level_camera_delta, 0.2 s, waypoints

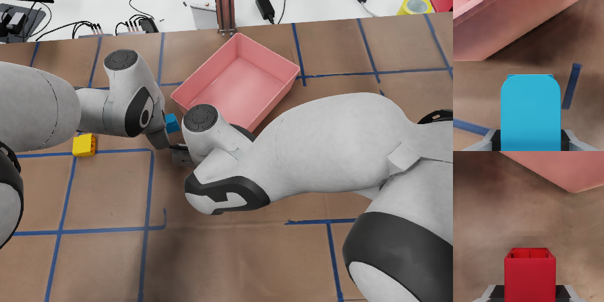R -81 762 292, -1 100 0, 98 1 -18, 30. L -235 733 423, 2 100 2, 30 1 -95, 30. Camera 804, -5 91 42, 100 6 0

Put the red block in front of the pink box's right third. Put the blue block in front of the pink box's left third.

R492515505500496499470 L503527514498499502470
